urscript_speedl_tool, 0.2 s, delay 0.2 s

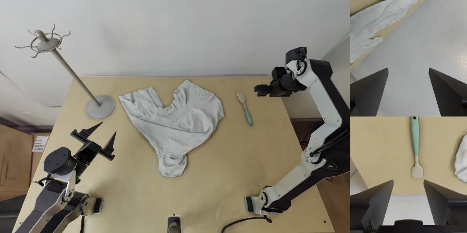R 409 554 395, 2 95 30, -100 2 2, 54. L -258 547 226, 36 22 91, -71 -57 42, 59. Camera 702, 1 89 46, 100 -1 0

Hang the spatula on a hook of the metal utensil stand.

speedl(in_tool([-0.015, 0.019, 0.115, -0.05, 0.35, -0.16]), a=5) # right
rq_move(121) # right
speedl(in_tool([-0.031, -0.019, 0.019, 0.13, -0.06, 0.22]), a=5) # left
rq_move(106) # left
